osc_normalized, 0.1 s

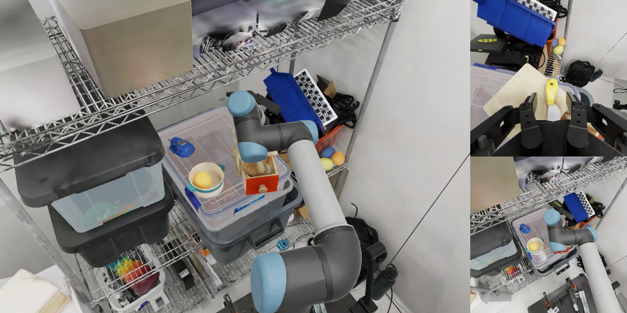R 628 -174 435, 20 -50 -85, -94 -33 -3, 46. Camera -99 352 1318, 58 -32 -74, -48 -88 1

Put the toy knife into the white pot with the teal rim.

[0.003, -0.006, -0.012, 0.000, 0.000, 0.000, -0.09]
